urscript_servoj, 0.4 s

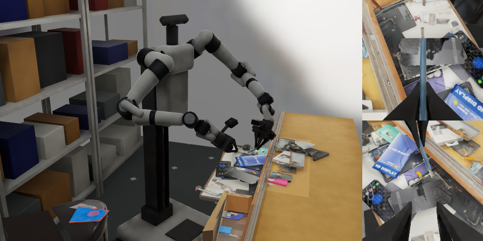R joints 4 53 -12 -127 12 27 -50, 479 -105 166, 27 72 -63, 94 -33 3, 32. L joints -35 36 -49 -88 6 13 -58, 520 37 137, -2 -63 -77, -100 6 -2, 7. Torso joints 637. Base. Camera 1297 -1430 862, -61 72 -34, 76 65 0
servoj([0.0643, 0.9300, -0.2048, -2.2211, 0.2077, 0.4742, -0.8693]) # right
rq_move(164) # right
servoj([-0.6178, 0.6277, -0.8530, -1.5299, 0.0977, 0.2202, -1.0059]) # left
rq_move(234) # left
set_torso([0.637])
set_base([0.000, 0.000, 0.0000])

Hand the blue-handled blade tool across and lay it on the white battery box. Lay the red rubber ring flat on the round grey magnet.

servoj([0.4769, 1.0290, 0.1232, -2.4330, 0.4298, 0.5972, -0.4691]) # right
rq_move(161) # right
servoj([-0.5981, 0.5887, -0.6814, -1.3033, 0.1200, 0.1918, -1.0092]) # left
rq_move(255) # left
set_base([0.000, 0.000, -0.0002])
